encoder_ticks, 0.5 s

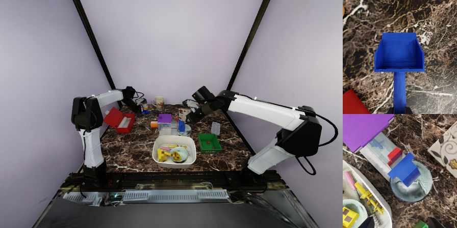R joints 50 88 86 -54 3 6, 264 -107 227, 40 38 -84, 68 -73 -1, 57. L joints -11 117 101 -53 12 24, 462 274 123, 30 -27 -91, -61 -79 3, 12. Camera -170 14 643, 76 -1 -65, -1 -100 0
2615,3052,3025,1437,2082,2111,57,1927,3375,3201,1443,2185,2325,12

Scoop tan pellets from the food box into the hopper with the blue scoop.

2677,3159,3137,1523,2124,2142,49,1990,3248,3133,1379,2155,2252,0
